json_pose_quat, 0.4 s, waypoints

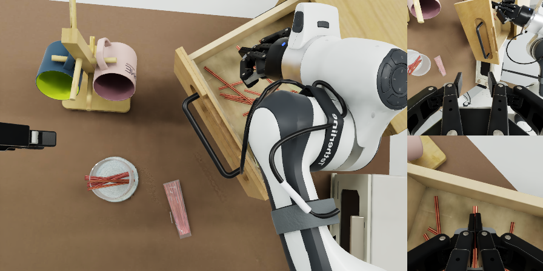R 789 -274 264, 32 39 -86, 76 -65 -1, 3. L 593 42 405, 5 -81 -58, 4 -58 81, 44. Camera 553 -140 1010, 10 -8 -99, 5 -99 9
{"right": {"position": [0.789, -0.274, 0.264], "rotation": [0.113, -0.879, -0.400, -0.235], "gripper": 0.003}, "left": {"position": [0.593, 0.042, 0.405], "rotation": [0.458, 0.889, 0.030, 0.013], "gripper": 0.044}}

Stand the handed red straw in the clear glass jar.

{"right": {"position": [0.753, -0.268, 0.355], "rotation": [0.133, -0.940, -0.269, -0.162], "gripper": 0.000}, "left": {"rotation": [0.458, 0.888, 0.029, 0.012]}}
